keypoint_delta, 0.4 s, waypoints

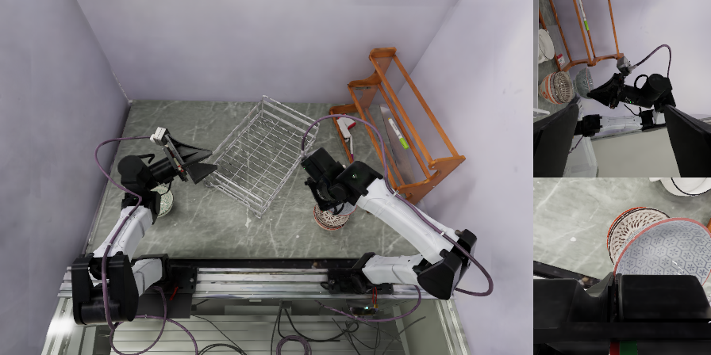R 200 767 380, -3 90 43, 90 -16 41, 3. L -128 661 450, 84 -10 54, -1 -99 -17, 91. Camera 957, 4 86 52, 100 -4 0

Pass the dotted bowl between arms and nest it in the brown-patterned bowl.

R503509496519498510511497505 L500500500500496500500505501
